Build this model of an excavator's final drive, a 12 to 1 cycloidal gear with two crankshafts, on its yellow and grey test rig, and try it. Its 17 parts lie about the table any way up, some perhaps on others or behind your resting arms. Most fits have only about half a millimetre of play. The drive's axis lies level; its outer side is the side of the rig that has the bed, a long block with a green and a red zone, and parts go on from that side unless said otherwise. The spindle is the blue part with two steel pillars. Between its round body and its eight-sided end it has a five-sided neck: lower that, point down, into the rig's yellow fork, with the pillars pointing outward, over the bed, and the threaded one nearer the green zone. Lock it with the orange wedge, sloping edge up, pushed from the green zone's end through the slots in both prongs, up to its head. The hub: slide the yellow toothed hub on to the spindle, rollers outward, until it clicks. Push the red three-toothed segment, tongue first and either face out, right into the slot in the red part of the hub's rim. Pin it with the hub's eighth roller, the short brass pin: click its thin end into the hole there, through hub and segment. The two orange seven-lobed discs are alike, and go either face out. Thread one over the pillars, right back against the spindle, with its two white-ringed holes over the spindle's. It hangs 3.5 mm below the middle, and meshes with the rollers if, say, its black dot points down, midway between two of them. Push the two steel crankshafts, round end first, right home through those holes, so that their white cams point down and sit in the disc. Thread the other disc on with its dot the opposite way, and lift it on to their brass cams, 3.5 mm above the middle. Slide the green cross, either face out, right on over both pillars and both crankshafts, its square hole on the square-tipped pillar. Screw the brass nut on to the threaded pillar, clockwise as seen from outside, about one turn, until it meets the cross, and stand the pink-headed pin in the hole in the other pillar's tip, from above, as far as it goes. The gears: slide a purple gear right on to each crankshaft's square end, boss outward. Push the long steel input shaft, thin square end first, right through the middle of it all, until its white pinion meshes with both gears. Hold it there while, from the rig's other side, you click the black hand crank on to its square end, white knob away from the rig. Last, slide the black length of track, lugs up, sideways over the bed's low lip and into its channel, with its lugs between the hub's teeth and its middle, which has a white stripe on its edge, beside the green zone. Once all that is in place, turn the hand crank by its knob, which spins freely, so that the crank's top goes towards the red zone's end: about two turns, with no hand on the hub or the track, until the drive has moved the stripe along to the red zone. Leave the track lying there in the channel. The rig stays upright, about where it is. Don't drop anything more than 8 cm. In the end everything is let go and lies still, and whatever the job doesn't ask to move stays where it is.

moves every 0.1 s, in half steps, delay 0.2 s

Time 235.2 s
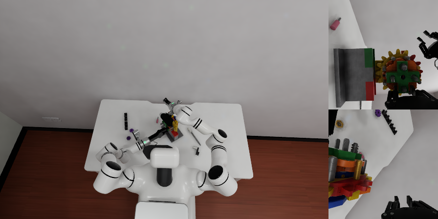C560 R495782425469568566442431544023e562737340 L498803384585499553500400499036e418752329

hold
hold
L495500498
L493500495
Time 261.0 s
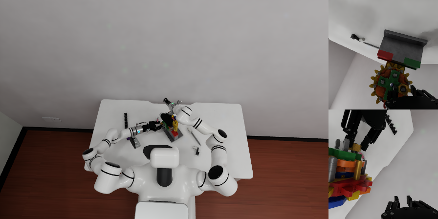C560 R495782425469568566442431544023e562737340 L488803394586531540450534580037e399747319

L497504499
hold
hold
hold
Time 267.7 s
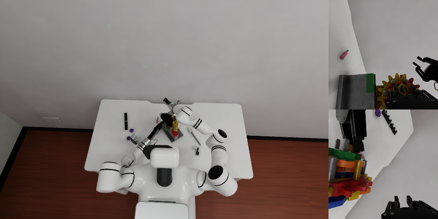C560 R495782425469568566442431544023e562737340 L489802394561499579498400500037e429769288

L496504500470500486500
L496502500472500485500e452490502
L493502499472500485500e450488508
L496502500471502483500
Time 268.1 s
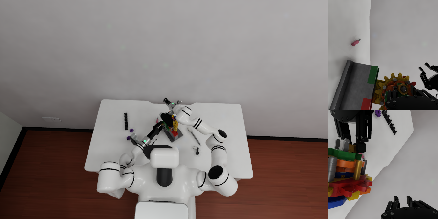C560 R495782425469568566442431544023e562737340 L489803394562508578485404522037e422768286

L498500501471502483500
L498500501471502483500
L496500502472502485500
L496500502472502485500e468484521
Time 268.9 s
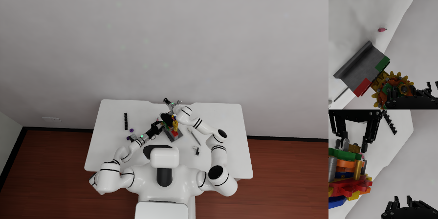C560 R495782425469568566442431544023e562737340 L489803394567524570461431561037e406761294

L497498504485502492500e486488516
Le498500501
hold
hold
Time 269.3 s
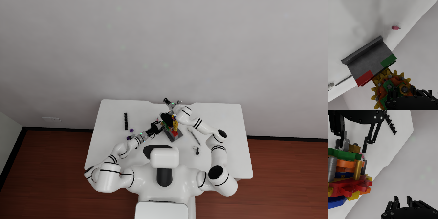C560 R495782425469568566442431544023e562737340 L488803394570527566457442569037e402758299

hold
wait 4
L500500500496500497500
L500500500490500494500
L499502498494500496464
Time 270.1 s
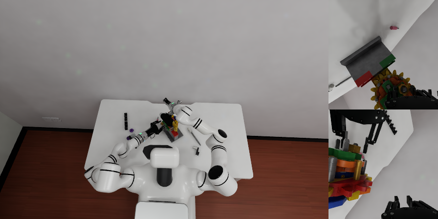C560 R495782425469568566442431544023e562737340 L488803394570527566456443569037e402758299

L500502500498500501464
L500502500498500501477
L500502500500500500479
L500500500500500500479
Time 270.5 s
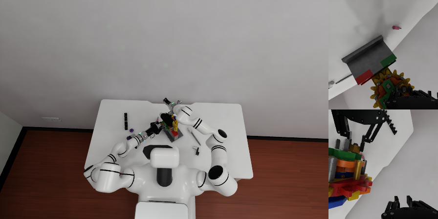C560 R495782425469568566442431544023e562737340 L488803394570528566455446571022e401757300

L500500500500500500479
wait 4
L500500500513500507490
L502500499526500516490
L502500499529498517490
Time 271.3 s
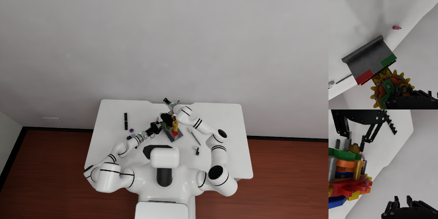C560 R495782425469568566442431544023e562737340 L488803394570527566458441569022e403759298

L502500499529498517490
L502500499529498517490
L502500499528498515490
L502500499528500515490
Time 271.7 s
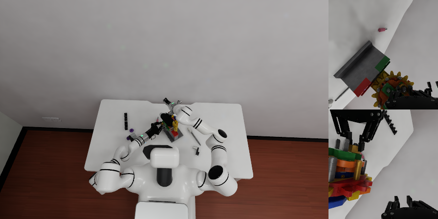C560 R495782425469568566442431544023e562737340 L488803394566521572468421553022e410763291

L501500502529500517490
L501500502531498516490
L502500499530498514490
L502500499528498515490
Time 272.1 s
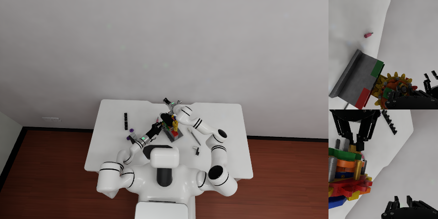C560 R495782425469568566442431544023e562737340 L488803394564513576481407532022e420767286

L503500501529498517490
L503500501515498508490
hold
hold
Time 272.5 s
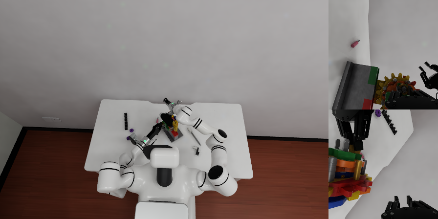C560 R495782425469568566442431544023e562737340 L488803394563506578490402515022e427769285

hold
L502500499500500500514
L502500499500500500514
L501500502499500498512
L500500500
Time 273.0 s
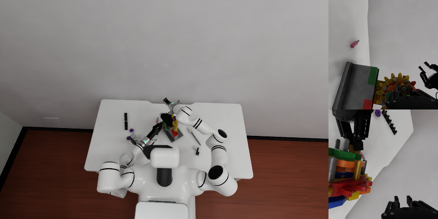C560 R495782425469568566442431544023e562737340 L489803394563506578490402515032e428769285

hold
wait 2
L495500496
L492500493
L491500491
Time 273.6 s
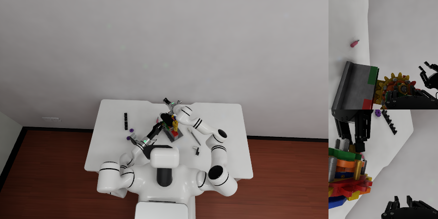C560 R495782425469568566442431544023e562737340 L489803394563505578489402515035e428769285

L492500488
L488500481e472494489
L484502477e468492485
L481506485
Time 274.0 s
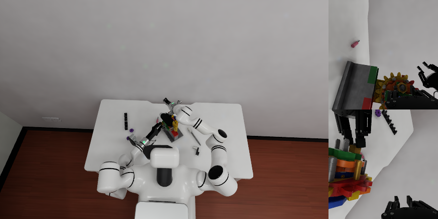C560 R495782425469568566442431544023e562737340 L487802392563504578489402514035e426768283

L486504487
L490498485
L488500486
L489502488
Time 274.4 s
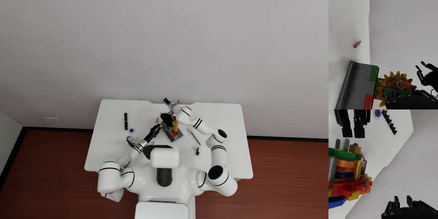C560 R495782425469568566442431544023e562737340 L484802389562505578489402515035e423767281

L491502487e479494495
L491502487e477492494
L490502489
L495502494
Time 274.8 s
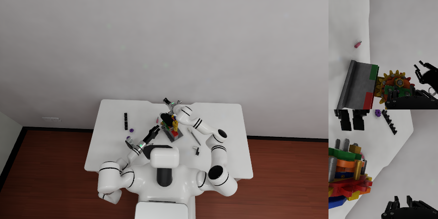C560 R495782425469568566442431544023e562737340 L482802386563505578489402515035e421767279

L498504496
hold
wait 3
R507502496503494514500 L497512504505500518484
R513502491503488528500 L494524510506498533484
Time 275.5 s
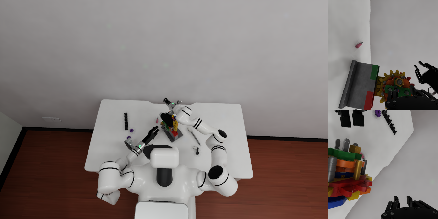C560 R495782425469568566442431544023e565738339 L482802386562505578489402515035e419766278

R529508490499490534500 L493528513506498538490
R527508491500490536500 L493528513507500539500
R526508489500490536500 L493526513507498539500
R529508490498490535500 L493526513508498538500
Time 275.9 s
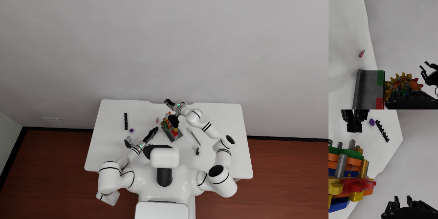C560 R496782423448558563454419537023e574743332 L480807388559517579515402510019e419766278

R529506490498490535500 L493526513507500537500
R527504491499492537500 L494526514506500538500
R516504496497498524500 L497522517506500538500
R502506495495502512500 L496524518507502537500
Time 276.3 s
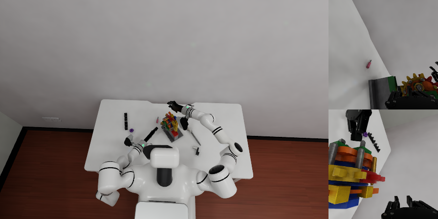C560 R502783421431543558470410531023e581747325 L479813390552529580542409506019e418766278

R496498497 L497524520507504539500
L499524521504502538500
L498520523506504538500
L497522524504506538500
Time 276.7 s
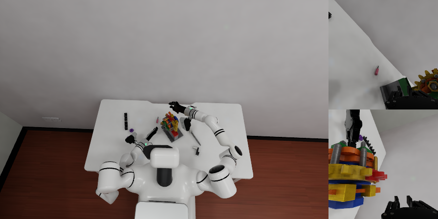C560 R502784420429541558475409533023e581749323 L478819394543540581565424502019e416766284

L497524524502506539500e469486581
L498522526504508538500
L496520531502510539500
L498522530499508538500
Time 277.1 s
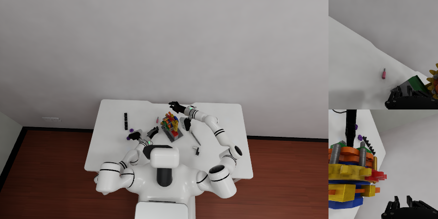C560 R502783420429540558475409533023e581749323 L477825398534549580584445497019e413764297

L500520531501508538500
L502522530500508536500e522478583
L506510520499506521500e512480559
L502504521501506520500
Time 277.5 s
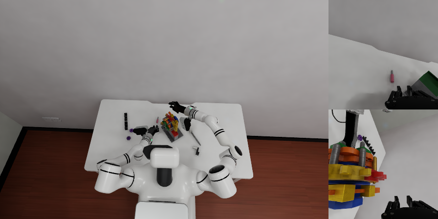C560 R502783420429540558475409533023e581749323 L476831403524558578595470493019e414761311

L497514520498506523500
L505512518499506521500
L506504512501504511500
L506506508501502511500
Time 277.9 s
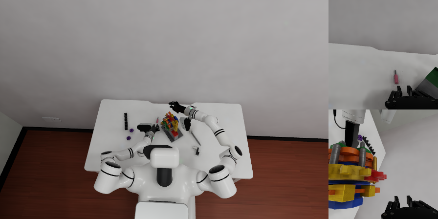C560 R502783420429540558475409533023e581749323 L476833407518562576598485489019e418758320

L503508510500502513500
L507506510500504513500e522488529
L504506512498504514500e522486529
L505506513499504516500
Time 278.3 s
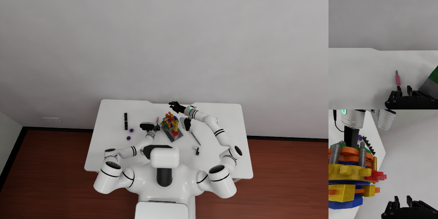C560 R502783420429540558475409533023e581749323 L476835408514563576599493487019e422757324

L505504509500502509500
L506498504
L504498503
L504498503
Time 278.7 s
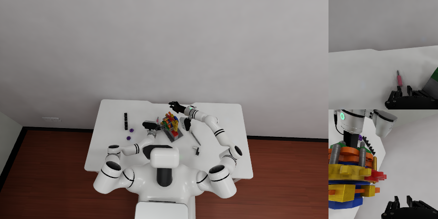C560 R502783420429540558475409533023e581749323 L476836410511565575599500486019e425756327

hold
L503498501
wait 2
L505510513
L506520524
L505512518
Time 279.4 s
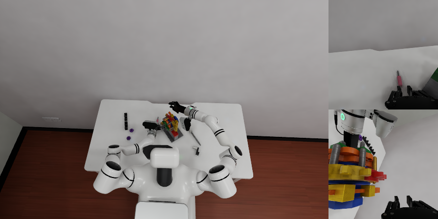C560 R502783420429540558475409533023e581749323 L476837411511565575599500485019e427756327

L505510515
L504512516
L504512516
L503506510
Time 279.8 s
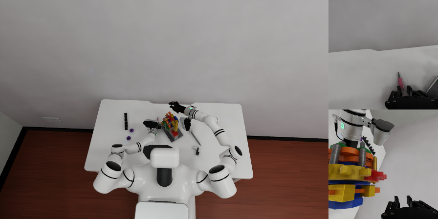C560 R502783420429540558475409533023e581749323 L477840415511565575599501485019e431756328

L502506508
L501508511
L502506508
L504504507
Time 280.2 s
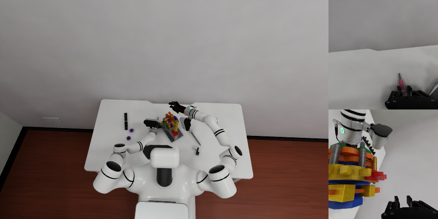C560 R502783420429540558475409533023e581749323 L477842417511565575599501485019e434756329

L503506510
L501504506
L501502502502498499493
L499502503502498499493
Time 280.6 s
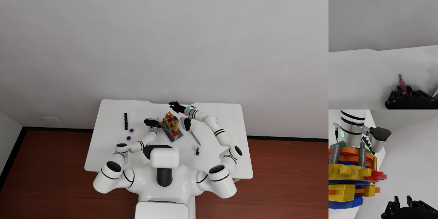C560 R502783420429540558475409533023e581749323 L478843418511565575599501485019e436756329

L500504500500500500484
L498500501500500500487
L500500500499500498490
L498500501499500498490
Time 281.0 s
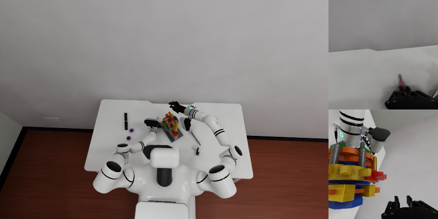C560 R502783420429540558475409533023e581749323 L478843418511564576599500485011e437756329

L495500503500498500490
hold
hold
hold
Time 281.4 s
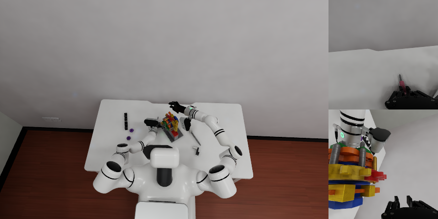C560 R502783420429540558475409533023e581749323 L478843419511564576599500486011e436756329

hold
L502488499
L502478499
L494462501
L489450501
L492468502
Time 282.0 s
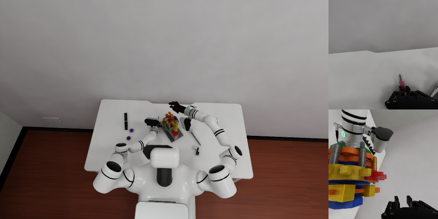C560 R502783420429540558475409533023e581749323 L479839418512564576599500485011e434755330

L490492503
L494500501
hold
hold
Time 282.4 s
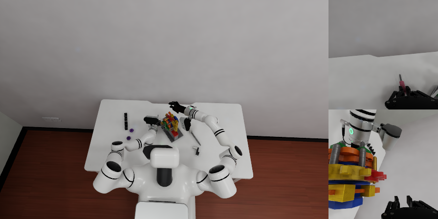C560 R502783420429540558475409533023e581749323 L478834419511564576599500486011e430753331

L496502500
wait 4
L490492494495492487490
L482486487491486473490
L473484487490482467490
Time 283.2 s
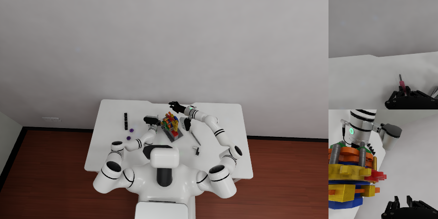C560 R502783420429540558475409533023e581749323 L478834418512565575599496487011e427753330

L475484486490482467490
L477482485490482467490
L478482484490482467490
L476484483490482467490
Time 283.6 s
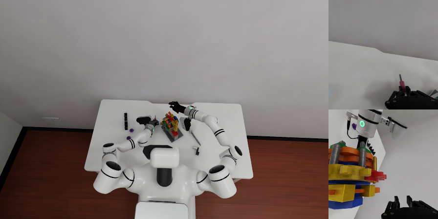C560 R502783420429540558475409533023e581749323 L473830415519567572596472501011e417753327

L477482482490482467490
L477482485488482468490e450448525
L478484484489484470490e455442530
L478476491493486477490
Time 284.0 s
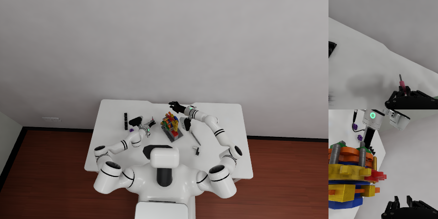C560 R502783420429540558475409533023e581749323 L469828410525568569583448520011e408749325

L485480483489482474490
L486484478486482473490
L486482480487482475490
L487480480487482475490
